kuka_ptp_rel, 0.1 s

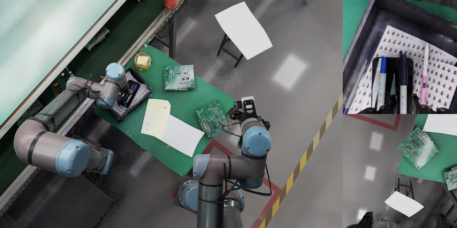R joints -72 -54 -111 -77 82 17, 379 -376 423, 49 -1 -87, 2 100 0, 88. L joints -87 -89 -134 -47 93 9, 385 213 57, 0 4 -100, 9 99 4, 25. Camera 65 -165 1467, 20 7 -98, 34 -94 1

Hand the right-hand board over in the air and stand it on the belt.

L: PTP_REL {A1 0.05, A2 0.21, A3 0.14, A4 -0.36, A5 0.00, A6 0.05}
L: GRIP(27.8)
